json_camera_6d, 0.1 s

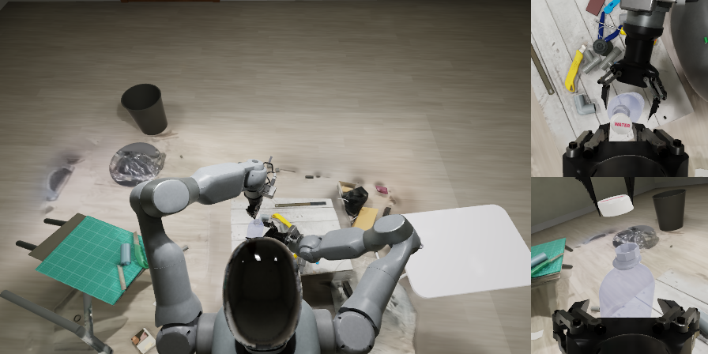R -57 238 1388, -80 -13 58, 55 -55 63, 96. L -40 155 1281, 1 55 84, -34 79 -51, 30. Camera 1413, -1 -55 -84
{"right": {"position": [-0.057, 0.238, 1.388], "rotation": [-0.239, -0.823, -0.516, 0.550, -0.552, 0.626], "gripper": 0.096}, "left": {"position": [-0.040, 0.155, 1.281], "rotation": [0.939, 0.281, -0.196, -0.343, 0.788, -0.511], "gripper": 0.030}}

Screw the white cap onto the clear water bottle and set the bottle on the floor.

{"right": {"position": [-0.059, 0.238, 1.390], "rotation": [-0.243, -0.821, -0.517, 0.551, -0.555, 0.623], "gripper": 0.093}, "left": {"position": [-0.040, 0.155, 1.281], "rotation": [0.939, 0.282, -0.196, -0.343, 0.788, -0.511], "gripper": 0.000}}
